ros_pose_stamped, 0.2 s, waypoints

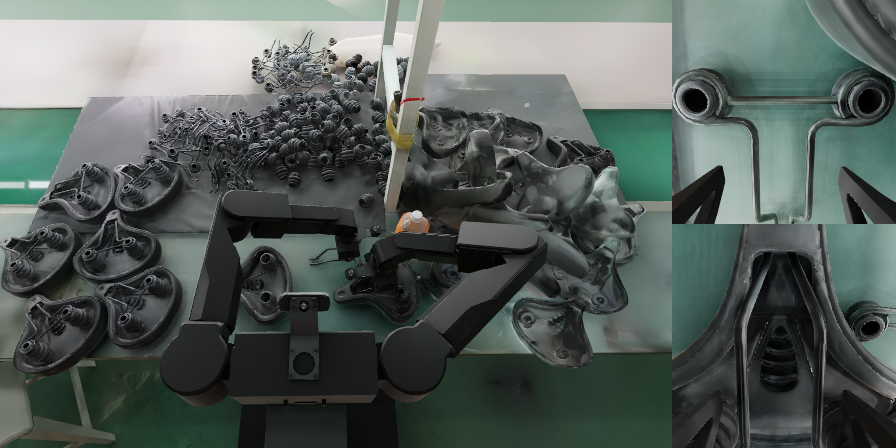R 300 -193 93, 0 0 -100, 97 23 0, 76. L 424 -103 49, 2 -5 -100, -99 -13 -1, 73. Camera -151 -47 1166, 51 -2 -86, -1 -100 1
right_pose: {position: {x: 0.3002, y: -0.1932, z: 0.0927}, orientation: {x: 0.620, y: 0.784, z: 0.002, w: 0.001}}
right_gripper: {position: 0.0764}
left_pose: {position: {x: 0.4244, y: -0.1029, z: 0.0486}, orientation: {x: 0.753, y: -0.658, z: 0.025, w: 0.015}}
left_gripper: {position: 0.0730}

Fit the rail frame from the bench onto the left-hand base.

right_pose: {position: {x: 0.2983, y: -0.1945, z: 0.1161}, orientation: {x: 0.624, y: 0.781, z: -0.001, w: -0.001}}
right_gripper: {position: 0.0779}
left_pose: {position: {x: 0.4215, y: -0.0990, z: 0.0218}, orientation: {x: 0.759, y: -0.651, z: 0.018, w: 0.025}}
left_gripper: {position: 0.0740}
